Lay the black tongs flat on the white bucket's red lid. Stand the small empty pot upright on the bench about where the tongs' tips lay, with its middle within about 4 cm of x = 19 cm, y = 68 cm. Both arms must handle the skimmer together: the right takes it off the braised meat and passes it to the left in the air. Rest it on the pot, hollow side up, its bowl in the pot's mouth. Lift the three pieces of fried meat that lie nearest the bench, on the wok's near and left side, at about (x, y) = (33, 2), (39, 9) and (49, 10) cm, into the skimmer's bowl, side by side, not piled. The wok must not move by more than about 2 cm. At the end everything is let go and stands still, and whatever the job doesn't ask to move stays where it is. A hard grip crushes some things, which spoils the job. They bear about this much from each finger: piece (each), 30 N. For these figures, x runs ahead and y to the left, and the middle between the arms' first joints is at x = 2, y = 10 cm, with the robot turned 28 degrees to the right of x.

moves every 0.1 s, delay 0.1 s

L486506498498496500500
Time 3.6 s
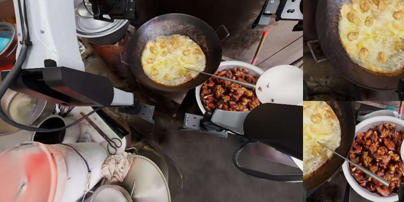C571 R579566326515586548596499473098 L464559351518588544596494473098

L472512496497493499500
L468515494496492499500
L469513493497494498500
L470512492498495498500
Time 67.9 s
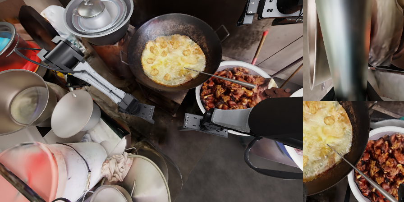C571 R572570336506586551599500488098 L345629324407528477518590539022

L485498506502503503490
L486497507503503503490
L487497509504503504490
L487499508504503504490
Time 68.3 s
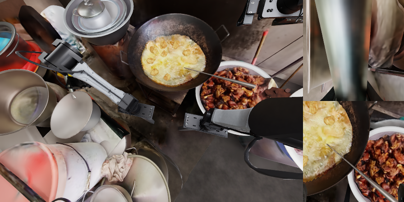C571 R572570336506586551599500488098 L343631323407527476517591538022

L488500508504503504490
L490499508505503504490
L491499508505503502490
L492499508505503501490
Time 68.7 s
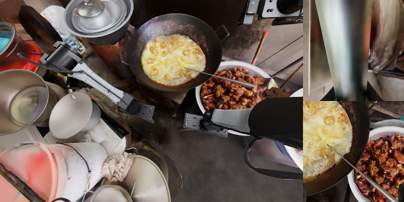C571 R572570336506586551599500488098 L342631322406525476514592537022

L492499509505503501490
L493499509505503501490
L493499509505503501490
L494500508505503501490
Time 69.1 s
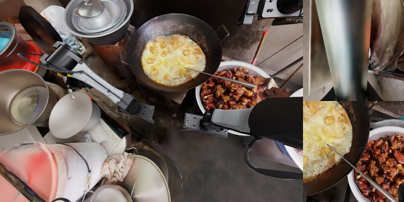C571 R572570336506586551599500488098 L341631323406524476514591538022

L496500507504503501490
L498501507503503500490
L499502506502503500490
L500502506502503500490
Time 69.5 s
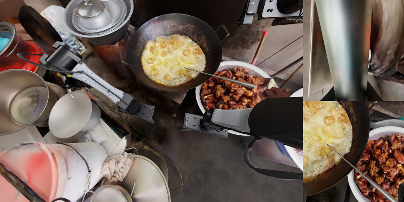C571 R572570336506586551599500488098 L340630323406524477513591540022

L500502505501503500536
L500502505501503500536
L501502503501502500525
L502499498
L502498495500497501500
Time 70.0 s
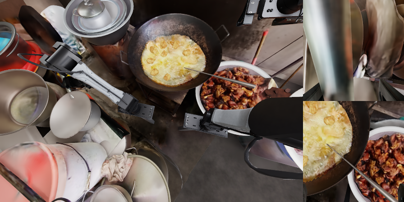C571 R572570336506586551599500488098 L339631325405525482516590540057

L502499495500497500500
L515495498500497500500
L528492501
L541487503
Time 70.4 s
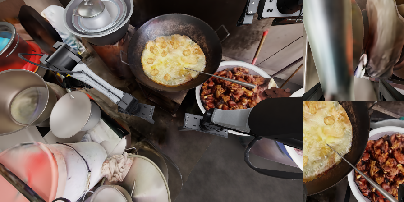C571 R572570336506586551599500488098 L342633325405526481517590539057

L544477507501498502500
L535476504502497503500
L534477501498502500500
L538478498494507496500
